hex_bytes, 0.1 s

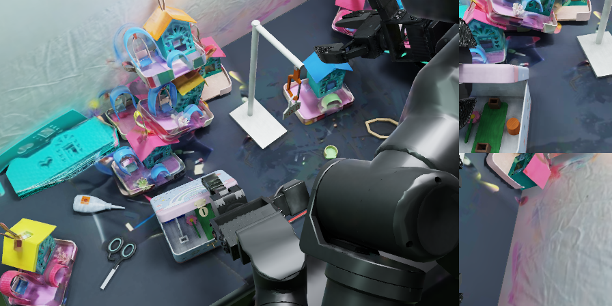R 213 904 777, -66 56 50, 61 2 79, 82. L -33 933 398, -28 77 58, 33 64 -69, 20. Camera 1084, 0 89 46, 100 0 0

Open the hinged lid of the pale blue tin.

80080080080080080000080079880C71C7FF800D83
